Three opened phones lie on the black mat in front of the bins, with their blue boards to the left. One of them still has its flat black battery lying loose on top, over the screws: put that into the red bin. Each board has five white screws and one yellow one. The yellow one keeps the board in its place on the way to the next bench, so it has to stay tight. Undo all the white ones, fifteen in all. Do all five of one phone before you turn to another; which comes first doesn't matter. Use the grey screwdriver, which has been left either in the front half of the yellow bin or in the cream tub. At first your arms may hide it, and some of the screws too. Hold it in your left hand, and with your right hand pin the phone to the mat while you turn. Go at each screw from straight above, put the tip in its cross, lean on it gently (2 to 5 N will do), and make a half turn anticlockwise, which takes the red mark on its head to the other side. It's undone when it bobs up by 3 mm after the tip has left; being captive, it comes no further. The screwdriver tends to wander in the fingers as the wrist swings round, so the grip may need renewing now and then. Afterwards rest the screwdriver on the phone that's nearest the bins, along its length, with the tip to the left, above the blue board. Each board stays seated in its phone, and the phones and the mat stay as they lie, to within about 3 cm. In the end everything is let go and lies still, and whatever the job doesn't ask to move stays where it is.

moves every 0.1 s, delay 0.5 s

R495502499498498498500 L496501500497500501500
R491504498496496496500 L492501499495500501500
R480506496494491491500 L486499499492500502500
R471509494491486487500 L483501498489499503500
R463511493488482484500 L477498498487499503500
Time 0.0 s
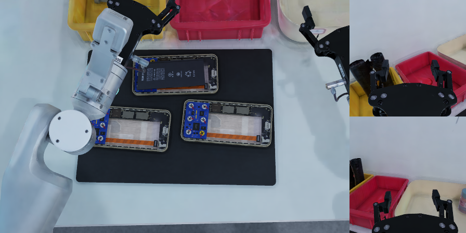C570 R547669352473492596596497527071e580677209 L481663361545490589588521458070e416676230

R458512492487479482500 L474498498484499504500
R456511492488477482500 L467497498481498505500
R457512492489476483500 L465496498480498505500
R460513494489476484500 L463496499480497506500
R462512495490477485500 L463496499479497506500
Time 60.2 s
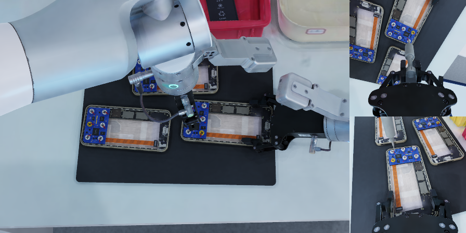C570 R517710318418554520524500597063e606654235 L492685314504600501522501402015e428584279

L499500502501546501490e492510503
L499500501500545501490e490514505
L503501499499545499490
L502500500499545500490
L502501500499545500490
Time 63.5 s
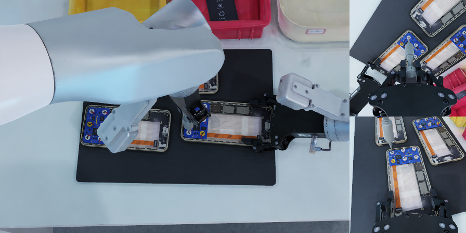C570 R517710318418554520523500597063e606655235 L492688315501600500434501575015e435579278

R500504500 L495503499500473501490e493505501
R500504500 L495503499500470501490e486511503
R500504500 L496503499499466500490
R500504500 L496503498499462500490
R500504500 L496503498500459500490e485513503
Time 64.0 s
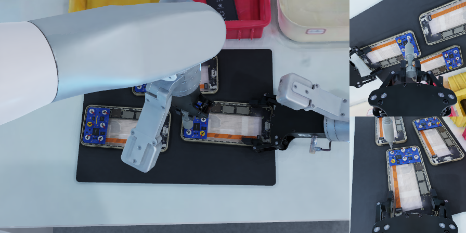C570 R517710318418554520523500597063e606655235 L491688315501600500409501542015e436578277

R500504500 L496503498500459501490e483517504
R500504500 L497503497498458500490
R500504500 L497503496499458500490
R500504500 L497503496500460500490
R500504500 L498502496500462500490
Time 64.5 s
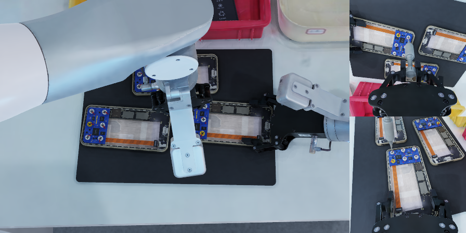C570 R517710318418554520523500597063e606655235 L490688315501600501402501479015e433579278

R500504500 L499503497499466500490e490515503
R500504500 L499503498499470500490e489518504
R500504500 L500503497500472499490
R500504500 L500503498500474499490
R500504500 L500502498500477500490
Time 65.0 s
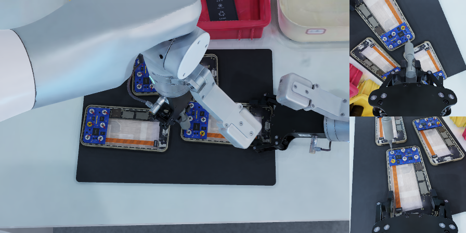C570 R517710318418554520523500597063e606655235 L489688315500600500446500416015e428584279

R500504500 L501503498500479500490
R500504500 L501503499500480500490e495514502
R500504500 L501503499500481499490e504495500
R500504500 L501503500500485500490
R500504500 L499502501500487501490
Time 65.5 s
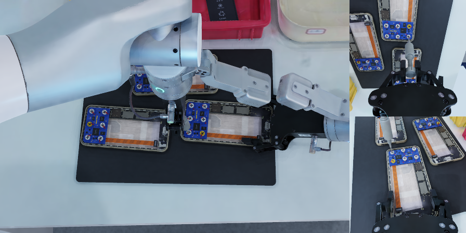C570 R517710318418554520523500597063e606655235 L488688314500600500498500400014e424591280

R500502500 L499493500500493501490e508483497
R501500500 L499485500e508476495
L499488501
L499496501
hold
